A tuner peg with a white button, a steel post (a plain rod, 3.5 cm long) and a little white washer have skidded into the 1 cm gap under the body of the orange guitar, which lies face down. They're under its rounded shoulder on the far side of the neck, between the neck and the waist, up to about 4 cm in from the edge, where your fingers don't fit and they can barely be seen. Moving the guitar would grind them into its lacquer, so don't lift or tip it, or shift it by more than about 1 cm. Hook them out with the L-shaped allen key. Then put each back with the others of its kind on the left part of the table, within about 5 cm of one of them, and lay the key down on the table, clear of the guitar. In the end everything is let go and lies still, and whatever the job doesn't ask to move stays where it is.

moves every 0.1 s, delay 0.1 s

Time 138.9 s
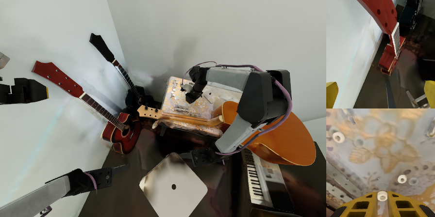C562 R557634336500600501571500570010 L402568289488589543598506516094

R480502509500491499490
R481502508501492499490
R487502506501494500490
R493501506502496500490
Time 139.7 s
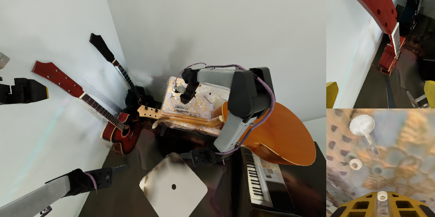C562 R551640338500600499565501576010 L402568289488589543598506516094

R495502504
R496501503
R497499501
R499498500
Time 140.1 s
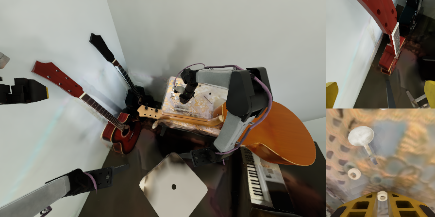C562 R550641339500600500565500576010 L402568289488589543598506516094

R499498500
R499498500
R499498499
R499498499
R500498500
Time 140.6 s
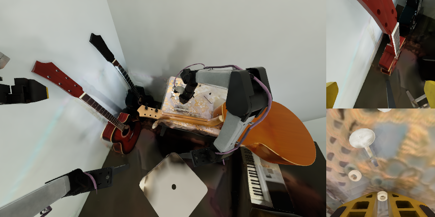C562 R549641339500600501565500576010 L402568289488589543598506516094

R501498500
R502498500
R501498500
R501498500
R501498500
R501498500
R501498500
R500498500
R500498500
R500498500
R500498500
R500498500
R500498500
hold
R500498500
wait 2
R500498500500501500514
R500498501500501500510
R500499501500500500508
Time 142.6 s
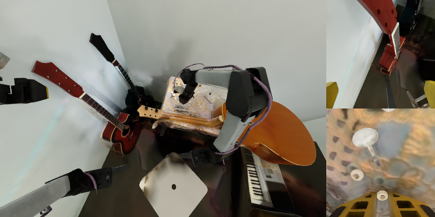C562 R549641339500600500564500577020 L402568289488589543598506516094

hold
R500499502
hold
R500484501
R500468501
R502453496501500501512
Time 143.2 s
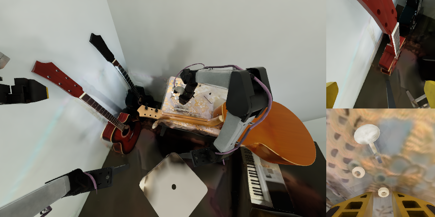C562 R550638338500600499564500577020 L402568289488589543598506516094

R504446489502500501512
R508448476500500500524
R511452469497500499518
R508470476496500499510
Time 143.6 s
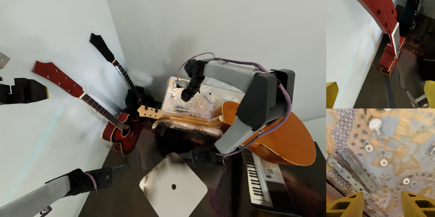C562 R551620335499600504564498577048 L402568289488589543598506516094

R505486486496500499500
R502499494497500499500
R501503498
R500503500
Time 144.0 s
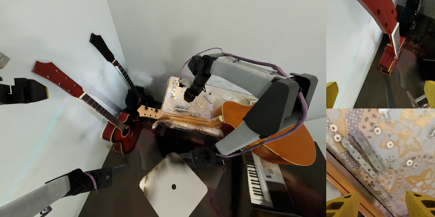C562 R552616331499600502564499577049 L402568289488589543598506516094

R500503501
R500503501
R500503501
R500503501
R500503501
R500503501
R500503501
R500502501
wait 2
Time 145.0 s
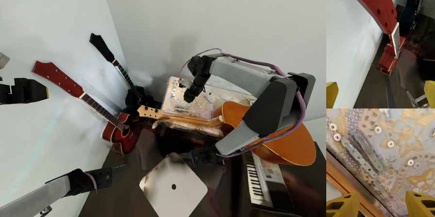C562 R552616331500600501564500577049 L402568289488589543598506516094

hold
hold
hold
hold
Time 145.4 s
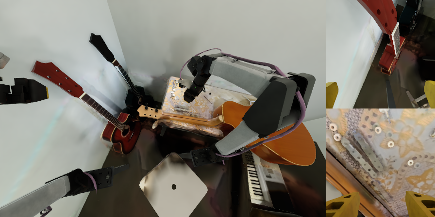C562 R552616331500600501564499577049 L402568289488589543598506516094

hold
hold
hold
hold
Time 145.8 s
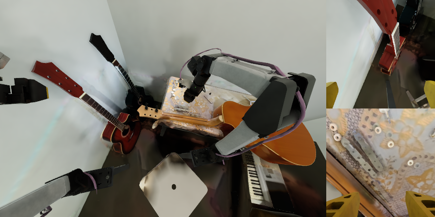C562 R552616331500600501564499577049 L402568289488589543598506516094

hold
hold
hold
hold
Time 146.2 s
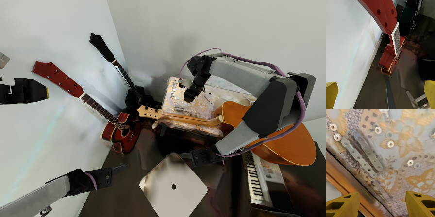C562 R552616331500600501564499577049 L402568289488589543598506516094

done
